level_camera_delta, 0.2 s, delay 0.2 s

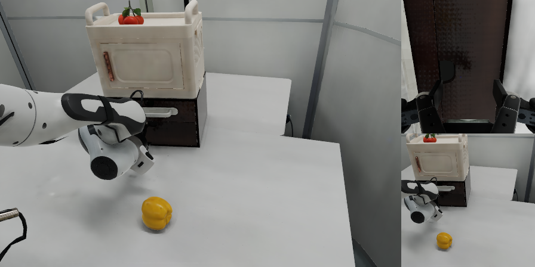R -221 577 863, 12 34 93, -3 94 -34, 68. Camera 662, -3 56 83, 100 5 0

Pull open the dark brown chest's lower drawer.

R514521537500501501499
